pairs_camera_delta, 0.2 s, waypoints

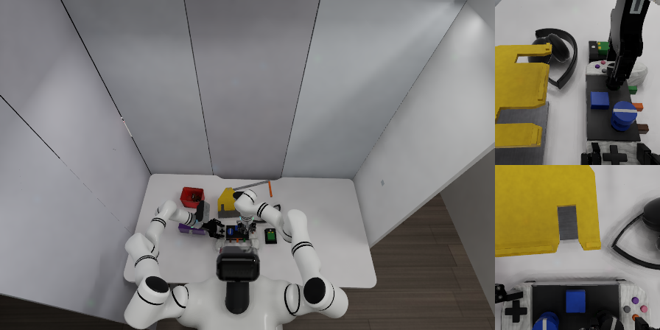R -4 321 1307, 0 57 82, 100 -1 0, 45. L -130 325 1324, 66 41 62, 3 82 -57, 46. Camera 1337, 1 -57 -82

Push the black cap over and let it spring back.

R: position x=-11 y=+0 z=-1 rotation rx=+0.1 ry=-0.9 rz=+0.3 grip=-1 | L: position x=-2 y=+2 z=+1 rotation rx=-0.2 ry=-0.4 rz=+0.2 grip=+1
